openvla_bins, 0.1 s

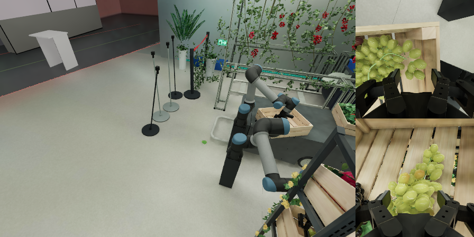R 623 539 773, -18 87 -46, -97 -9 21, 78. L 1045 41 1854, -31 75 59, -95 -23 -21, 54. Camera 1349, 0 -78 -63

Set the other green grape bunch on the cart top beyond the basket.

128 126 129 128 128 128 233 128 132 131 128 128 128 161
